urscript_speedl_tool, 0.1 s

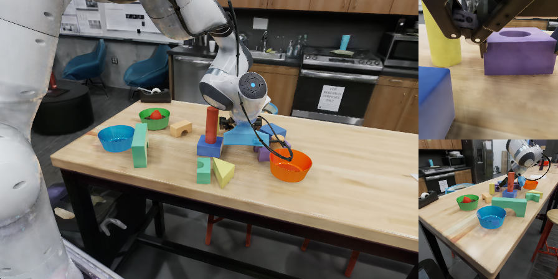R 116 421 830, 2 72 70, 100 0 -3, 71. Camera 446, 1 49 87, 100 -3 0

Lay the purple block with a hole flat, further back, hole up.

speedl(in_tool([0.000, 0.000, 0.000, 0.00, 0.00, 0.00]), a=5)
rq_move(0)
